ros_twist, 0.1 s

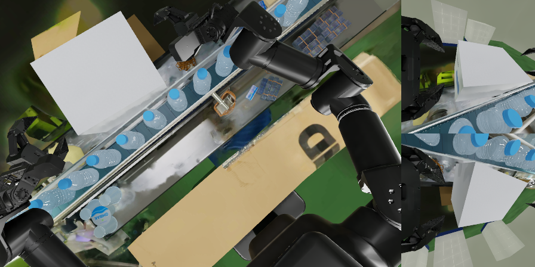R 684 -164 378, 59 43 -68, 79 -12 61, 95. L 711 263 385, 57 -50 -65, -70 11 -71, 95. Camera 353 -33 1082, 3 -3 -100, -68 -74 0

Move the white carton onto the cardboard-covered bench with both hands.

right_twist: {linear: {x: 0.014, y: 0.031, z: -0.058}, angular: {x: -0.13, y: 0.04, z: -0.07}}
right_gripper: {position: 0.095}
left_twist: {linear: {x: 0.021, y: -0.017, z: -0.055}, angular: {x: 0.10, y: 0.00, z: -0.10}}
left_gripper: {position: 0.095}
